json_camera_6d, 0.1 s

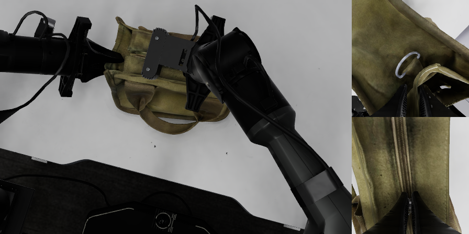R 34 -87 693, -11 -11 99, 28 -96 -7, 3. L -108 -96 718, 84 0 54, 35 -76 -54, 12. Camera 863, 0 -20 -98
{"right": {"position": [0.034, -0.087, 0.693], "rotation": [-0.953, -0.268, -0.138, 0.280, -0.957, -0.072], "gripper": 0.003}, "left": {"position": [-0.108, -0.096, 0.718], "rotation": [-0.413, -0.648, 0.640, 0.355, -0.762, -0.542], "gripper": 0.012}}

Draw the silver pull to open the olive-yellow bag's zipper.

{"right": {"position": [0.032, -0.089, 0.690], "rotation": [-0.954, -0.280, -0.103, 0.288, -0.955, -0.065], "gripper": 0.000}, "left": {"position": [-0.108, -0.097, 0.718], "rotation": [-0.419, -0.647, 0.637, 0.352, -0.762, -0.543], "gripper": 0.000}}
